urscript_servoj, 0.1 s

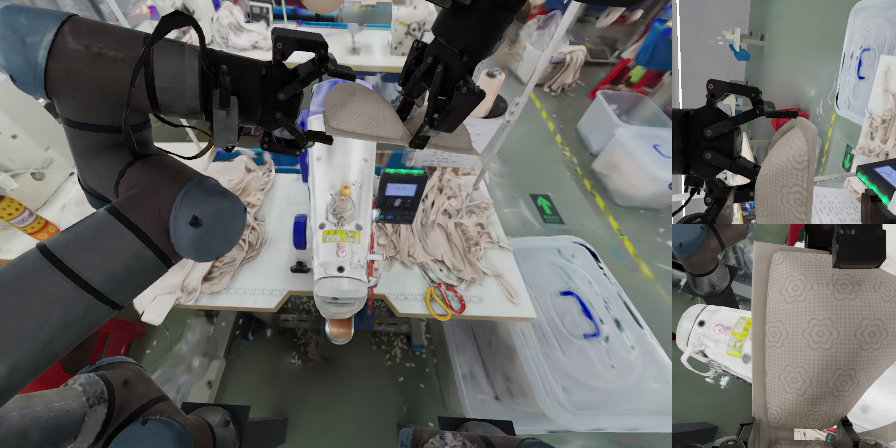R joints 89 -90 63 -57 -70 71, 426 -87 505, -11 34 -94, 95 31 0, 60. L joints 59 -106 110 -159 -128 -73, 421 12 539, 29 -89 -34, -11 32 -94, 88. Camera 79 0 745, 58 4 -81, 5 -100 -2
servoj([1.5520, -1.5676, 1.1046, -0.9882, -1.2250, 1.2318]) # right
rq_move(81) # right
servoj([1.0288, -1.8461, 1.9237, -2.7671, -2.2377, -1.2688]) # left
rq_move(0) # left

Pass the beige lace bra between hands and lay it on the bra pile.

servoj([1.5533, -1.5677, 1.1028, -0.9880, -1.2244, 1.2332]) # right
rq_move(196) # right
